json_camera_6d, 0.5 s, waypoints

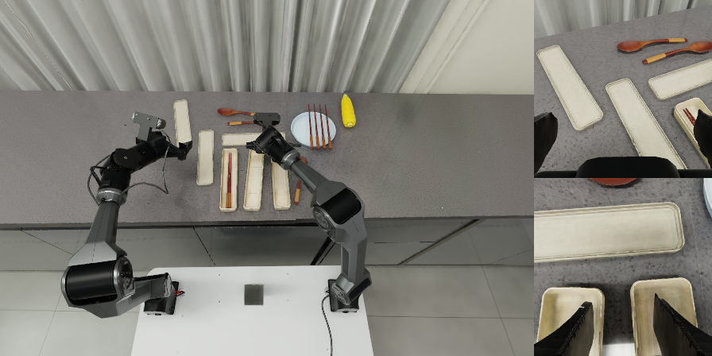R 7 -104 947, 0 -3 100, 100 1 0, 37. L -274 -113 824, 29 -40 87, 94 31 -17, 97. Camera 826, 2 -51 -86
{"right": {"position": [0.007, -0.104, 0.947], "rotation": [0.008, -1.000, -0.025, 1.000, 0.008, -0.005], "gripper": 0.037}, "left": {"position": [-0.274, -0.113, 0.824], "rotation": [0.200, -0.864, -0.461, 0.936, 0.309, -0.172], "gripper": 0.097}}

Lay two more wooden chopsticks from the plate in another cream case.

{"right": {"position": [0.178, -0.191, 0.985], "rotation": [0.034, -0.993, -0.110, 0.999, 0.034, 0.003], "gripper": 0.037}, "left": {"position": [-0.274, -0.113, 0.824], "rotation": [0.202, -0.864, -0.461, 0.935, 0.310, -0.171], "gripper": 0.097}}
